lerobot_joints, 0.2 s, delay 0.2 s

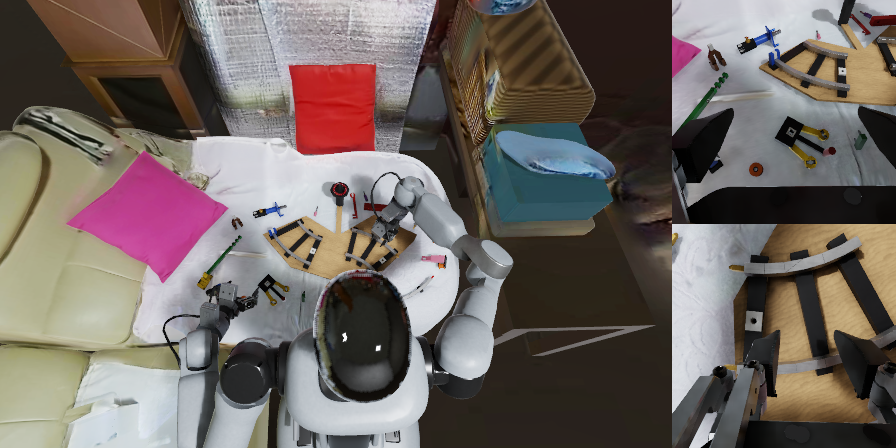R joints -3 59 -40 62 -9 18 -81, 512 -137 135, -17 28 -95, 74 67 6, 45. L joints 120 -69 -69 -136 -26 29 28, 299 336 275, 79 -21 -58, -24 -97 1, 98. Camera -80 34 1396, 47 -1 -88, -2 -100 -1
{"right_j1.pos": -3.2, "right_j2.pos": 59.0, "right_j3.pos": -39.6, "right_j4.pos": 62.1, "right_j5.pos": -9.3, "right_j6.pos": 18.1, "right_j7.pos": -81.5, "right_grip.pos": 45, "left_j1.pos": 119.5, "left_j2.pos": -69.4, "left_j3.pos": -69.0, "left_j4.pos": -136.0, "left_j5.pos": -26.4, "left_j6.pos": 28.5, "left_j7.pos": 27.9, "left_grip.pos": 100}

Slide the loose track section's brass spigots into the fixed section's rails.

{"right_j1.pos": 0.6, "right_j2.pos": 64.6, "right_j3.pos": -47.1, "right_j4.pos": 54.7, "right_j5.pos": -9.2, "right_j6.pos": 23.9, "right_j7.pos": -80.7, "right_grip.pos": 45, "left_j1.pos": 119.5, "left_j2.pos": -69.4, "left_j3.pos": -69.0, "left_j4.pos": -136.0, "left_j5.pos": -26.4, "left_j6.pos": 28.5, "left_j7.pos": 27.9, "left_grip.pos": 100}
